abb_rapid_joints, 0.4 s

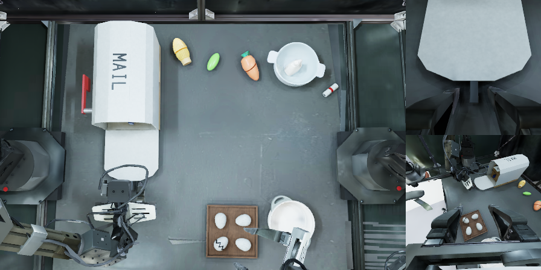R joints 47 -6 28 -68 60 101, -163 -85 244, 29 82 -50, 94 -34 -1, 61. L joints -33 20 32 33 66 -146, -57 190 14, 62 2 -79, 1 -100 -1, 35. Camera -8 0 851, 11 -1 -99, 0 -100 1
T_ROB_R: MoveAbsJ [47.1,-6.3,27.8,-67.7,60.4,100.7], vmax, fine, tool0;
T_ROB_R: g_MoveTo 61.2;
T_ROB_L: MoveAbsJ [-33.1,19.5,32.1,33.1,66.3,-145.6], vmax, fine, tool0;
T_ROB_L: g_MoveTo 34.8;

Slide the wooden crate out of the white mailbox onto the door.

T_ROB_L: MoveAbsJ [-33.7,19.4,31.9,32.9,66.4,-146.2], vmax, fine, tool0;
T_ROB_L: g_MoveTo 36.4;
